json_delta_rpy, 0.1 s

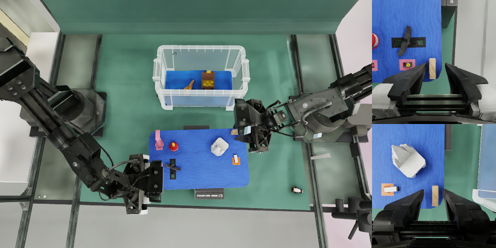R -106 -122 167, -3 50 -87, 100 6 0, 33. L -272 120 175, 1 -51 -86, -100 -5 2, 32. Camera -302 24 873, 30 2 -95, 2 -100 -1

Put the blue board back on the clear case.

{"right": {"grip": 0.43}, "left": {"grip": 0.43}}
